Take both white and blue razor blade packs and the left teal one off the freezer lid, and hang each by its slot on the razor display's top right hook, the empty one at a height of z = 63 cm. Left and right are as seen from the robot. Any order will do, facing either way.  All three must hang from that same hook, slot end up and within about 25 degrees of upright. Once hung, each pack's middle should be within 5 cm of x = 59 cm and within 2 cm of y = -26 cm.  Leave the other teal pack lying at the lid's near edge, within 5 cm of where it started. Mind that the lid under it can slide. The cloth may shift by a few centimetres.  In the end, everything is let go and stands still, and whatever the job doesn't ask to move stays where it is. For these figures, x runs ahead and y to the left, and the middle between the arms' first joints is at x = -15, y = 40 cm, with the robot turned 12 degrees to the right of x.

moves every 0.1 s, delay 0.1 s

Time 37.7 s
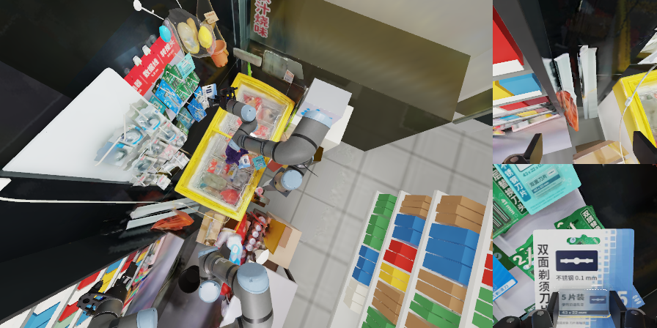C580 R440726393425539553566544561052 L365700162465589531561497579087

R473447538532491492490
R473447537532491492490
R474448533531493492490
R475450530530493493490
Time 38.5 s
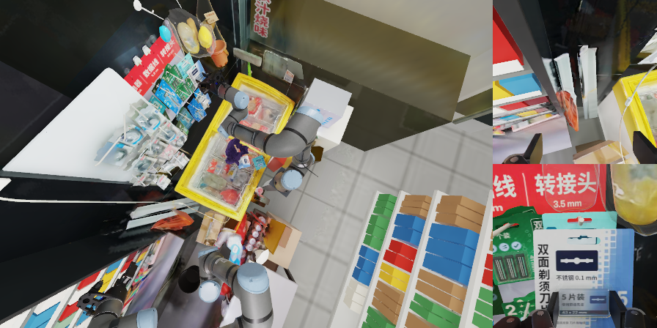C580 R428703408421520558559503580052 L365700162465589531561497579087

R495491505
R498496503
R499498502
hold
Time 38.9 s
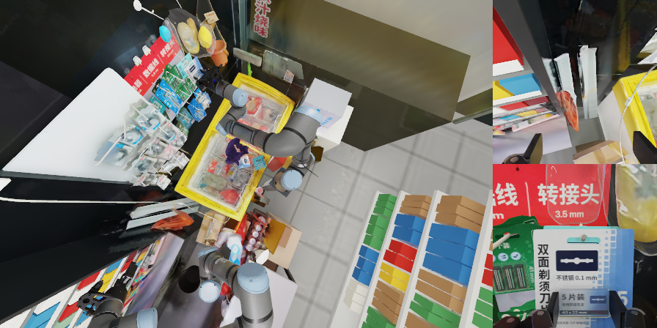C580 R427700410421520558559500581052 L365700162465589531561497579087

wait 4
R499501500
R498500501
R498500501
R498500502
R497500502
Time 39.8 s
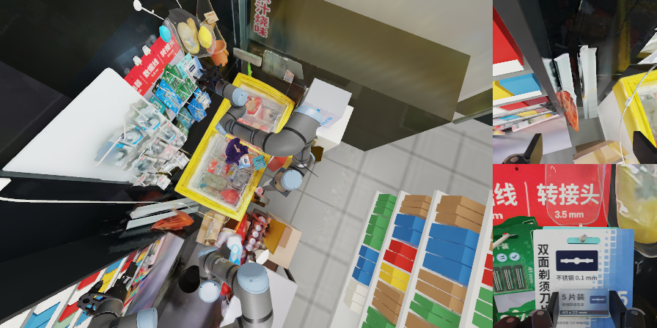C580 R426700410421520558559499581052 L365700162465589531561497579087

R497500502
R497500502
R497500502
R497500502
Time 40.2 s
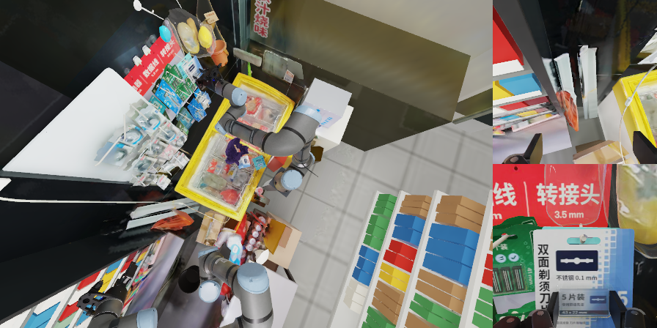C580 R425700411421520558559499581052 L365700162465589531561497579087

R497500502
R497500502
R497500502
R497500502
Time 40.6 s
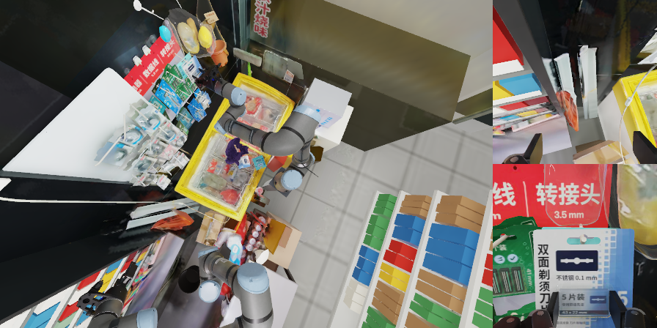C580 R425700411421520558559499581052 L365700162465589531561497579087

R497500502
R497501502
R498501502
R498501502
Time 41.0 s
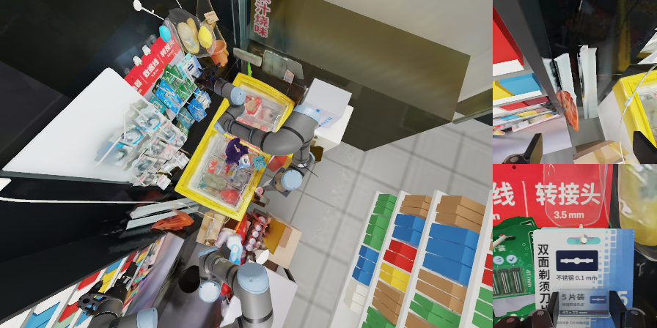C580 R424700412421520558559499581052 L365700162465589531561497579087

R498502502
R497502502
R497502502
R497501502
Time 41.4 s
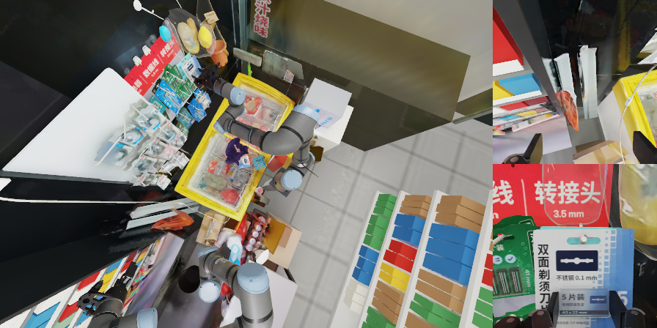C580 R423701412421520558559499581052 L365700162465589531561497579087

R497501502
R497501502
R497501502
R498501502
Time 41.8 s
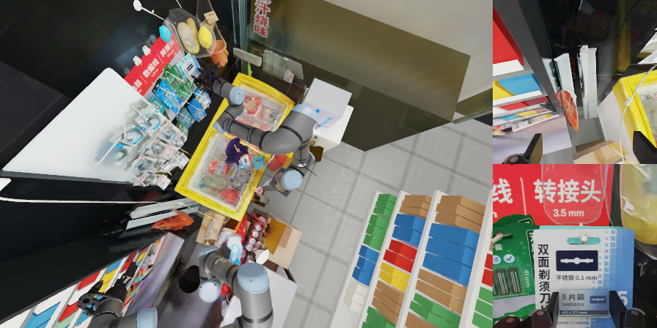C580 R423701413421520558559499581052 L365700162465589531561497579087

R498501502
R498501502
R497500502
R497500502
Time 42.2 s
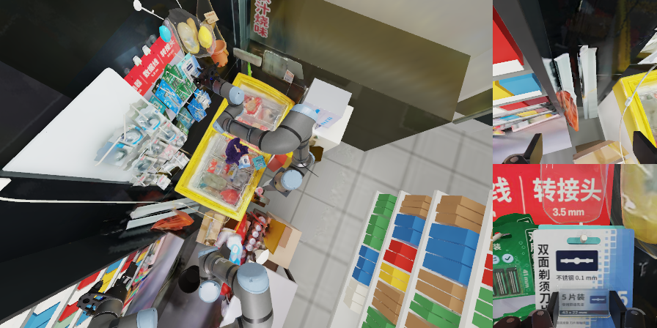C580 R422701413421520558559499581052 L365700162465589531561497579087

R497500502
R497500501
R497500502
R497500502
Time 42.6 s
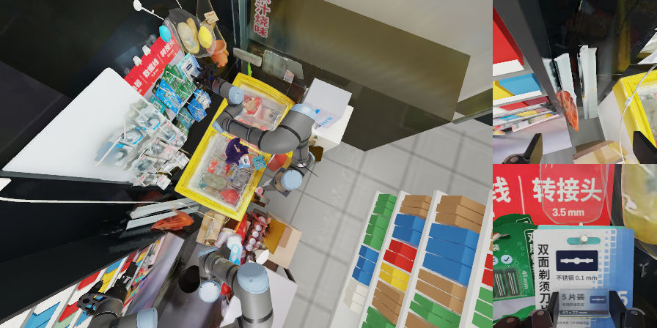C580 R421701414421520558559499581052 L365700162465589531561497579087

R497500502
R497500502
R497500502
R497500502
